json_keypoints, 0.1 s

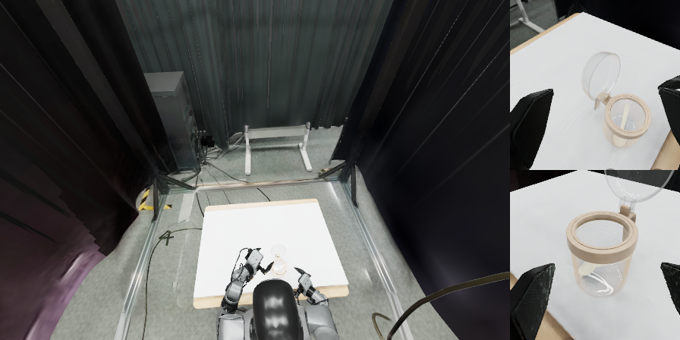R 209 -124 125, 75 61 -27, 63 -78 0, 81. L 269 -5 252, 56 -73 -38, -79 -61 1, 81. Camera -66 50 1189, 69 -4 -72, -9 -100 -3
{"right": {"points": [119.5, -197.2, 156.7, 177.4, -85.0, 125.0, 241.1, -163.4, 124.5]}, "left": {"points": [200.9, 83.1, 297.6, 228.8, -36.0, 252.8, 308.6, 25.9, 251.8]}}

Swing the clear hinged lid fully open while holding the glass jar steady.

{"right": {"points": [118.9, -199.4, 157.9, 177.5, -87.4, 126.2, 240.9, -167.1, 125.4]}, "left": {"points": [200.8, 82.7, 297.6, 228.4, -36.6, 252.8, 308.6, 25.7, 251.8]}}
